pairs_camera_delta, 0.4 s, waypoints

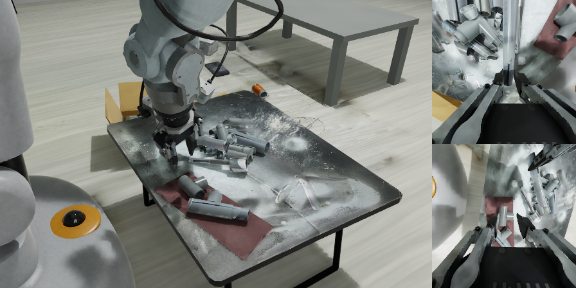R -65 29 829, 3 55 83, 74 -58 35, 37. L -82 -23 976, 0 84 54, -43 49 -76, 21. Camera 823, 0 -84 -54

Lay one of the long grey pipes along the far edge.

R: position x=-1 y=+0 z=+0 rotation rx=-0.3 ry=+0.6 rz=+0.5 grip=+1 | L: position x=+0 y=-14 z=-11 rotation rx=+0.3 ry=-0.6 rz=-0.2 grip=-17
